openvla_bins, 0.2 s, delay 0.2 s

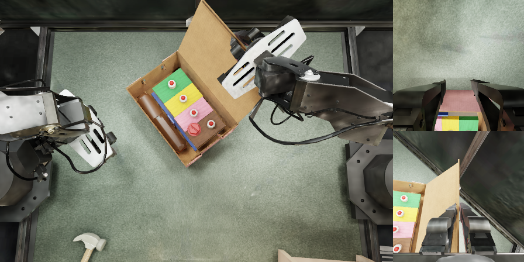R 77 -175 517, -26 -57 78, 74 -64 -21, 2. L -196 8 585, 1 18 98, -63 -77 15, 33. Camera 712, 0 -18 -98

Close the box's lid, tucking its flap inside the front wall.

127 128 129 143 146 125 0 128 128 128 128 128 128 144
